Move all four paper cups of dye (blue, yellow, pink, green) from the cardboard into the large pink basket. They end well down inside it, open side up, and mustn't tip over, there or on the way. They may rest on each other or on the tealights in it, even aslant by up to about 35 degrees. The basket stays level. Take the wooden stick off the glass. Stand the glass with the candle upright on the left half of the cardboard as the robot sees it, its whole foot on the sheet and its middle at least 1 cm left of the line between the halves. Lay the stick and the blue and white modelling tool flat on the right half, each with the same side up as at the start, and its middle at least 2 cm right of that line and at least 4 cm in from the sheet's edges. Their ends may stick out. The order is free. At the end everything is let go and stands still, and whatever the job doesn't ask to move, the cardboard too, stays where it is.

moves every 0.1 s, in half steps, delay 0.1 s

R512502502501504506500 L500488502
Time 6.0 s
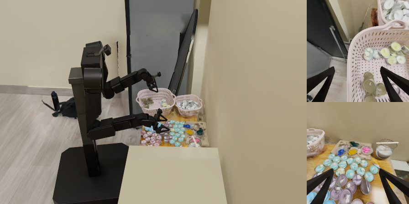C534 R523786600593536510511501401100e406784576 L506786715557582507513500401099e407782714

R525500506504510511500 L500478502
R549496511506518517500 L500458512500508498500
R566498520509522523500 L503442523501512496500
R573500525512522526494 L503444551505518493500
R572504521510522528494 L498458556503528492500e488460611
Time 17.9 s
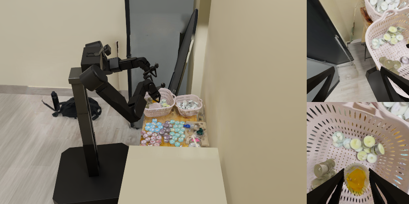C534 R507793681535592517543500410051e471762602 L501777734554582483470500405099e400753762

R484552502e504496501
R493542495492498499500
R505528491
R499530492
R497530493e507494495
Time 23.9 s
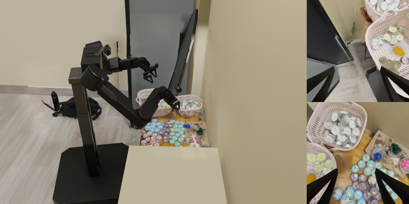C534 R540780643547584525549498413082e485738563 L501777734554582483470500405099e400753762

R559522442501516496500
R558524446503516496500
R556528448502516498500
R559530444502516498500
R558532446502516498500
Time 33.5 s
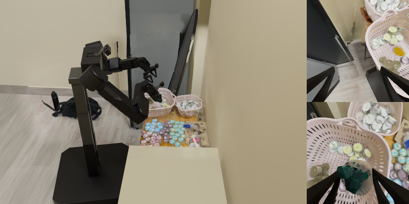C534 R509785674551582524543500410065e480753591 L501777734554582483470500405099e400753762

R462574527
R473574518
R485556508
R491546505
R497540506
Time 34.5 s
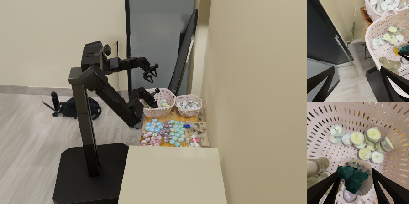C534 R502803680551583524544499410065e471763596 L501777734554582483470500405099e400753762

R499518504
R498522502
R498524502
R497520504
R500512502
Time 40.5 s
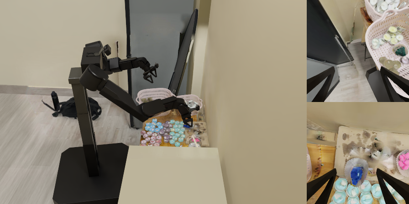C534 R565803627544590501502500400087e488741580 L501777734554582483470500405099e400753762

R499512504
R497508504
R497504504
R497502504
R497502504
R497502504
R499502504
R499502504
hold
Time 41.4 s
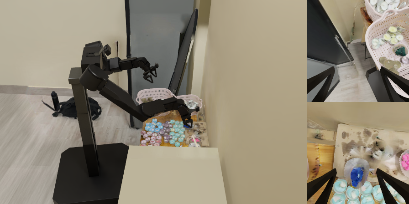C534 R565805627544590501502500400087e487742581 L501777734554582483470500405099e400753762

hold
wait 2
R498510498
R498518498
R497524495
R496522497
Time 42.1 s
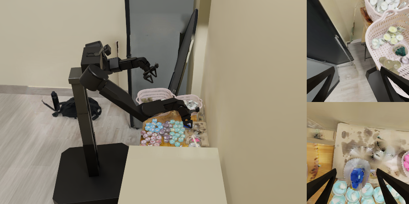C534 R565807627544590501502500400087e487743581 L501777734554582483470500405099e400753762

R498512498
R500510498
R500512500
R498518500
R496514499
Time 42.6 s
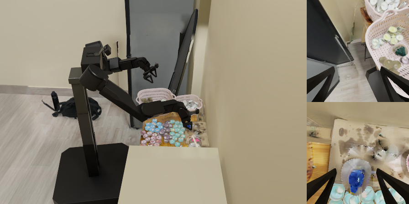C534 R565810627544590501502500400087e487743582 L501777734554582483470500405099e400753762

R498506500
hold
hold
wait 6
R502498500500500500494
R500498500500500500494
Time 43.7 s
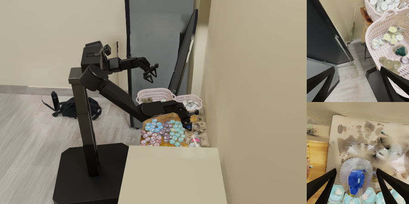C534 R564812627543590501502500400086e486744583 L501777734554582483470500405099e400753762

R500500500500500500488
R500498500500500500488
R500498500500500500488
R500498500500500500488
R500500500500500500488
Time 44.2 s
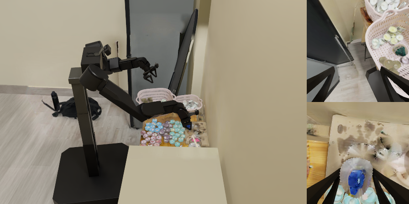C534 R564812627543590501502500400065e486744583 L501777734554582483470500405099e400753762

R500498500500500500488
R500500500500500500488
R500500500500500500494
R500500500500500500494
R500500500500500500494
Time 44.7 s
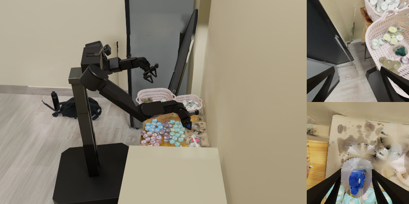C534 R564812627543590501502500400061e486744583 L501777734554582483470500405099e400753762

R500500500500500500504
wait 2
R500476500
R500452500
R501408508501488496500
R504374503499480492500
R494370511498476488500
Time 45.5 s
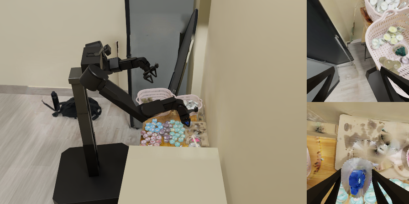C534 R561803629539592503504501400061e487742580 L501777734554582483470500405099e400753762

R476388529499474490500
R457426544499474494500
R455444542497476493500
R454458536497480495500
R454462536497482495500e497500493
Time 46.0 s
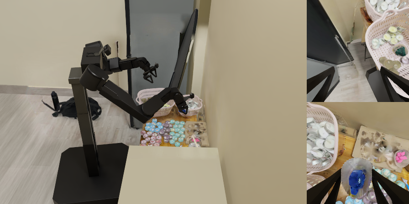C534 R553784637540591511522502403061e489736572 L501777734554582483470500405099e400753762

R450470537497484495500e498504498
R445478547501484496500
R438488550500480498500
R433494555500480498500
R433500557498482498500
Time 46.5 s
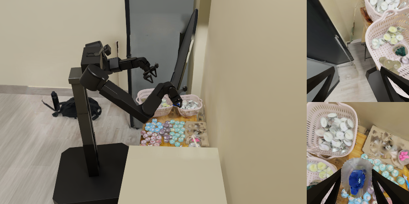C534 R543777646541590515533501406061e489736573 L501777734554582483470500405099e400753762

R428506562498480500500e506500525
R429510560500478500500e506498525
R431508557500478500500
R437506556500482498500
R435514559500482498500
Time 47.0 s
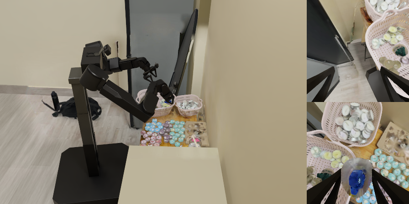C534 R528778658538590520545501411061e490737577 L501777734554582483470500405099e400753762

R433522557498480500500
R430530552498480500500e497512534
R432532549498482500500
R432530551500482502500
R434532551500482500500
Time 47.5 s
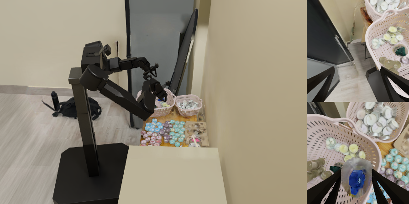C534 R516782670536590524556500417061e489740585 L501777734554582483470500405099e400753762

R435540547500480500500
R444552538498484500500
R456558528498490502500
R471548516498494502500
R488548502
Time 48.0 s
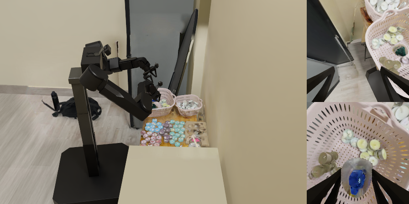C534 R504790680533590530565502424061e486746592 L501777734554582483470500405099e400753762

R496546497
R492548497
R490542499
R492534501
R494532499
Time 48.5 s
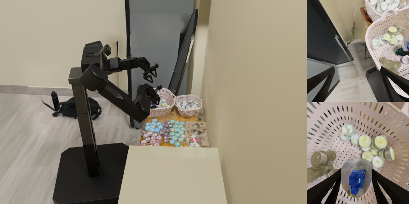C534 R503798681533590530565501424061e483750593 L501777734554582483470500405099e400753762

R494530497
R492530497
R492530499
R492530499
R490524499
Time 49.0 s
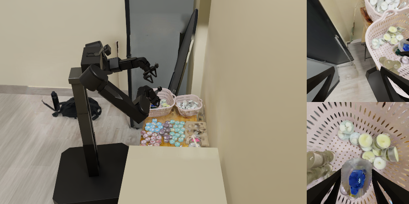C534 R504802681533589530565501424061e482751593 L501777734554582483470500405099e400753762

R492516497
R492512499
R492512499
R492512499
R492512499
R494510499
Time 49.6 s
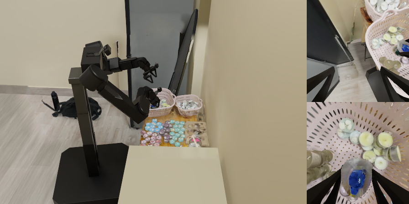C534 R503803681533590529565501424061e482752593 L501777734554582483470500405099e400753762

R496508499
hold
hold
hold
hold
R500500500500500500524
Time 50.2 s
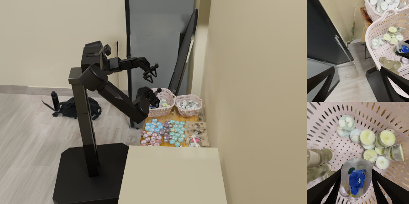C534 R502804681533590529565500424061e481752593 L501777734554582483470500405099e400753762

R500500500500500500524
R500500500500500498516
hold
hold
hold
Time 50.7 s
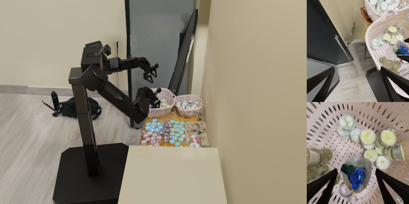C534 R502804681533590529566500424084e481752593 L501777734554582483470500405099e400753762

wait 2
R500476500
R502454498
R507418497502502498500
R520388491505508497500
R532392476507512495500
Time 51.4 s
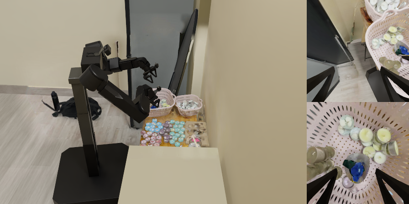C534 R501797679531592526563501422084e483750593 L501777734554582483470500405099e400753762

R536412459507514495500
R545440440505518497500
R550448435503518496500
R550458433505520497500
R553460431505520497500
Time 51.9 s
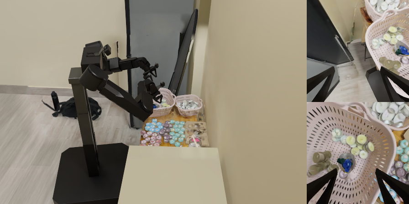C534 R507784670534591523552502415084e488742587 L501777734554582483470500405099e400753762

R553468429504522499500e512464443
R553468429505524497500e512462445
R555466429503522494500
R547474430502522498500
R547476428504526499500
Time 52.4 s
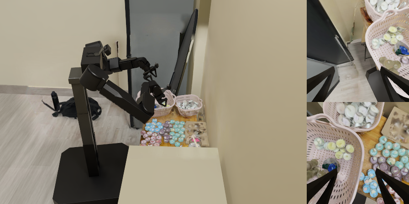C534 R517780655538591518536503407084e489737576 L501777734554582483470500405099e400753762

R547478428504528499500
R547480426506528501500
R545484426506528501500
R548490420504532501500e494484457
R546500418502534502500e493486463
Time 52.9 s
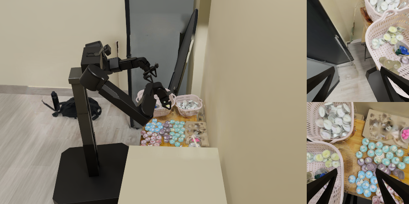C534 R526777641541590513515507401084e488736567 L501777734554582483470500405099e400753762

R553496417500536500500
R554492419502536500500
R553496417502536500500
R549500414504538503500
R545504414503540505500
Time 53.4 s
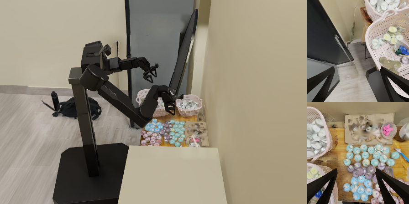C534 R536777625542591504489509401084e486735562 L501777734554582483470500405099e400753762

R545504414504542503500
R547502416504542503496
R545504414503542505500
R545504414503544505500
R545502416504544503500
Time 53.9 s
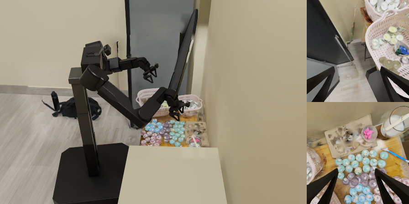C534 R545778609539592494458511410080e485736560 L501777734554582483470500405099e400753762

R544500420504544503500
R541500425506544503500
R542498433508544503500
R543496438508544503500
R543492438506544503500
